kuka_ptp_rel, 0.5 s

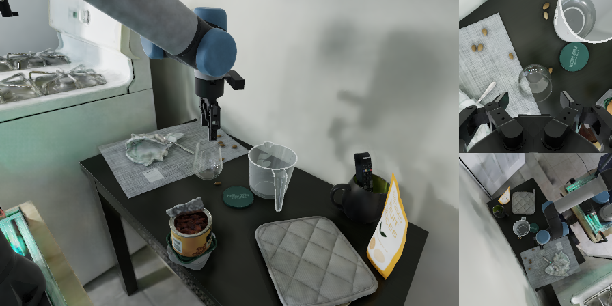R joints -187 -77 110 -123 -90 22, 533 72 159, -1 1 -100, -48 -88 0, 85. Camera 100 -421 503, 61 58 -54, 71 -71 5

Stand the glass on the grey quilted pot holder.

PTP_REL {A1 -0.12, A2 3.83, A3 3.08, A4 -6.92, A5 0.00, A6 -0.13}
GRIP(84.8)
